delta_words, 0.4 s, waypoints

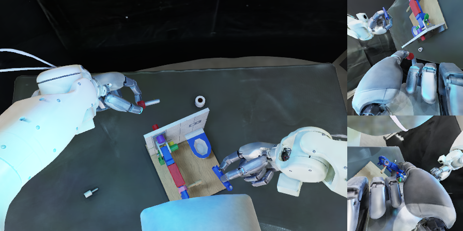R 121 782 111, -81 25 -53, -4 -93 -37, 14, tips -38 -85 195, -36 -104 194, -20 -77 98, -1 -80 91, 17 -86 81. L -84 701 273, 56 78 -28, -27 49 83, 18, tips -43 85 193, -43 111 194, -20 75 101, 1 78 94, 18 84 83. Camera 1037, 0 94 33, 100 0 0

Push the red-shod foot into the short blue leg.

R left 42 up 1 away 54 tipaway 23 ccw 3 tipright 4 close 14t500500500m500500500r500500500 L right 48 up 24 near 36 tipaway 7 cw 27 tipleft 9 close 18r500500500
